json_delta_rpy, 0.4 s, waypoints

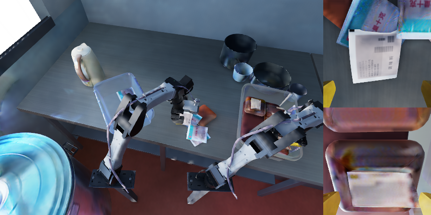R 171 -557 113, 0 0 -100, -29 -96 0, 83. L 330 -102 79, 3 -25 -97, -98 17 -8, 93. Camera -179 -20 890, 56 3 -83, 3 -100 -1

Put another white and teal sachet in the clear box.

{"right": {"position": {"x": -3.6, "y": 4.2, "z": 51.9}, "rotation": {"roll": -1.4, "pitch": -0.3, "yaw": -0.1}}, "left": {"grip": 1.00}}
